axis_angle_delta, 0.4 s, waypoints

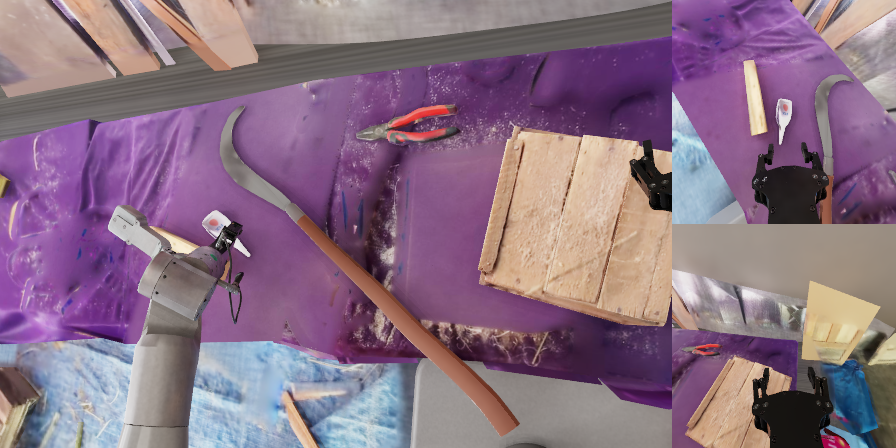R 472 -223 216, 82 11 -57, 14 -99 0, 70. L 376 442 80, 29 44 -85, 88 -47 6, 53. Camera 302 -195 849, 13 49 -86, 8 -87 -48

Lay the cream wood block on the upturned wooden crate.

left position: -0.6 15.5 0.1; rotation: -0.45 0.51 0.74 10.6; gripper: 6.0
